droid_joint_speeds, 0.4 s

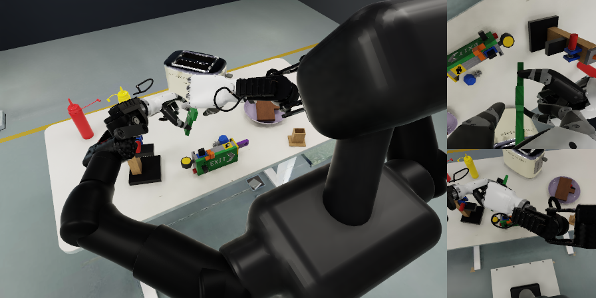R joints 122 -22 -14 98 -89 7 -20, 437 66 305, 43 19 -88, 40 84 37, 38, tips -21 113 186, -21 171 203, -34 117 152, -55 123 145, -76 129 139. L joints -82 37 -8 -66 52 -27 -7, 501 68 238, -35 -75 -56, 91 -43 1, 81, tips 18 107 168, 20 217 180, 30 145 130, 52 150 125, 74 154 119. Camera -105 274 811, 58 -31 -75, -47 -88 0

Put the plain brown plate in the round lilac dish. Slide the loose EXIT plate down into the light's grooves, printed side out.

[-0.11, 0.12, -0.07, -0.08, -0.12, -0.09, -0.07, 0.67, 0.000, 0.000, 0.000, 0.000, -0.003, 0.000, 0.000, 0.000, 0.000, 0.000, 0.000, 0.000, 0.000, 0.000, 0.000, 0.00, 0.00, 0.00, 0.00, 0.00, 0.00, 0.00, 0.64, 0.000, 0.000, 0.000, 0.000, 0.000, 0.000, 0.000, 0.000, 0.000, 0.000, 0.000, 0.000, 0.000, 0.000, 0.000]
